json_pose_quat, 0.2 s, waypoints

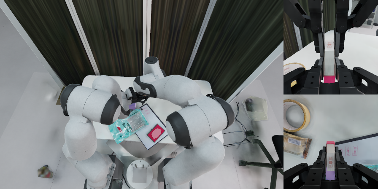R 486 -48 178, 0 -1 -100, -90 -44 1, 13. L 483 -42 138, 42 -87 -26, -90 -44 0, 17. Camera -81 -30 1120, 50 3 -87, 6 -100 -1
{"right": {"position": [0.486, -0.048, 0.178], "rotation": [0.005, 0.848, -0.530, 0.002], "gripper": 0.013}, "left": {"position": [0.483, -0.042, 0.138], "rotation": [0.323, 0.673, -0.422, 0.514], "gripper": 0.017}}

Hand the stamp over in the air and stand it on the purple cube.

{"right": {"gripper": 0.047}, "left": {"position": [0.483, -0.043, 0.138], "rotation": [0.325, 0.672, -0.424, 0.513], "gripper": 0.000}}
